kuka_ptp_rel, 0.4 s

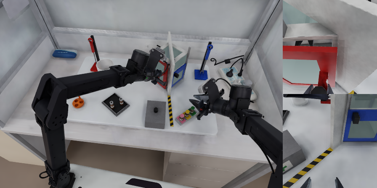R joints 5 82 47 0 -43 -28, 367 -156 111, 52 73 -43, 81 -58 0, 28. L joints -32 107 84 -7 3 4, 469 1 133, 67 -50 -54, -60 -80 0, 15. Camera -110 -37 710, 61 13 -78, 18 -98 -2

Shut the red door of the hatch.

R: GRIP(27.7)
L: PTP_REL {A1 -0.57, A2 0.91, A3 1.21, A4 -0.26, A5 -1.24, A6 -0.76}
L: GRIP(0.0)
